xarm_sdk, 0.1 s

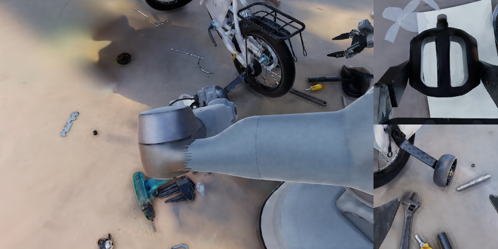R 288 -451 218, 73 31 -61, 38 -92 -2, 101. L 472 96 74, 52 -22 -82, -40 -92 -1, 73. Camera 109 472 956, 35 -29 -89, -65 -76 0
right.set_servo_cartesian([287.7, -451.4, 217.6, -178.4, -52.3, 21.1])
right.set_gripper_position(850)
left.set_servo_cartesian([471.7, 96.3, 74.0, -179.5, -34.5, -23.7])
left.set_gripper_position(611)

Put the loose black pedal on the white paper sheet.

left.set_servo_cartesian([442.2, 90.7, 67.3, -179.9, -34.0, -31.4])
left.set_gripper_position(268)
